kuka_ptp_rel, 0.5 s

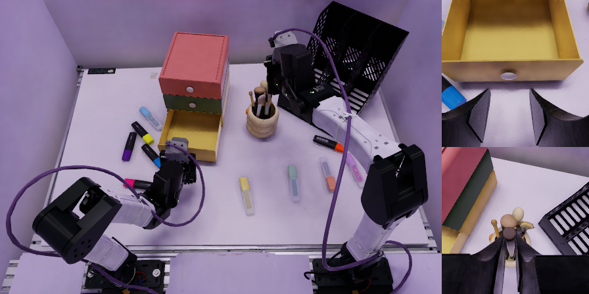R joints 25 98 85 -11 9 5, 479 -104 245, 88 25 -40, 26 -96 -1, 10. L joints -38 85 16 49 -27 -9, 318 152 63, 94 -15 -29, -15 -99 0, 48. Camera -184 20 942, 53 2 -85, -1 -100 -3

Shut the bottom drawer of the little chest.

R: PTP_REL {A1 -0.24, A2 0.33, A3 -9.92, A4 12.47, A5 -0.60, A6 -0.16}
R: GRIP(0.0)
L: PTP_REL {A1 3.83, A2 8.20, A3 5.60, A4 3.41, A5 5.37, A6 2.35}
L: GRIP(48.3)
